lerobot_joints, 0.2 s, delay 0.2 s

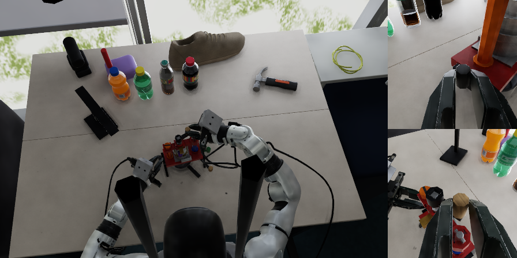R joints -74 -45 33 8 57 49 33, 377 -1 220, 39 81 -43, 90 -43 1, 15. L joints -19 51 -26 -10 -45 11 -4, 347 107 79, 80 -54 -25, -56 -83 -2, 13. Camera -27 12 1047, 44 -3 -90, -8 -100 -1
{"right_j1.pos": -74.0, "right_j2.pos": -44.7, "right_j3.pos": 33.3, "right_j4.pos": 8.5, "right_j5.pos": 57.3, "right_j6.pos": 49.3, "right_j7.pos": 32.9, "right_grip.pos": 18, "left_j1.pos": -19.3, "left_j2.pos": 51.4, "left_j3.pos": -25.7, "left_j4.pos": -10.1, "left_j5.pos": -44.9, "left_j6.pos": 10.6, "left_j7.pos": -4.1, "left_grip.pos": 15}

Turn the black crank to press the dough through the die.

{"right_j1.pos": -71.9, "right_j2.pos": -47.1, "right_j3.pos": 31.8, "right_j4.pos": 2.1, "right_j5.pos": 59.9, "right_j6.pos": 52.0, "right_j7.pos": 30.3, "right_grip.pos": 0, "left_j1.pos": -19.3, "left_j2.pos": 51.4, "left_j3.pos": -25.7, "left_j4.pos": -10.1, "left_j5.pos": -44.9, "left_j6.pos": 10.6, "left_j7.pos": -4.1, "left_grip.pos": 0}
